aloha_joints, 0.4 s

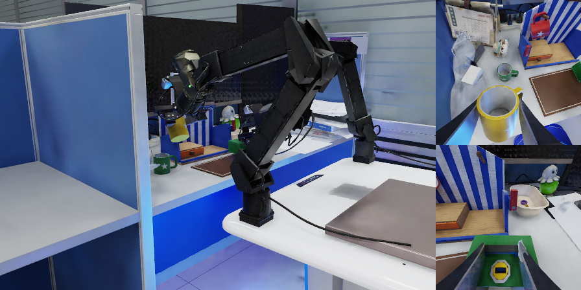R joints 55 107 40 38 64 27, 338 -84 77, 94 -20 -26, -20 -98 2, 44. L joints -2 54 40 -24 10 10, 306 261 174, 74 -21 -64, -28 -96 0, 52. Camera -442 910 365, 65 -71 -25, -74 -68 0
[-0.036, 0.951, 0.706, -0.420, 0.180, 0.167, 0.59, 0.968, 1.868, 0.695, 0.656, 1.113, 0.477, 0.50]

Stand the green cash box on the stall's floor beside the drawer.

[-0.036, 0.951, 0.706, -0.420, 0.180, 0.167, 0.44, 1.000, 1.943, 0.839, 0.629, 1.136, 0.466, 0.35]
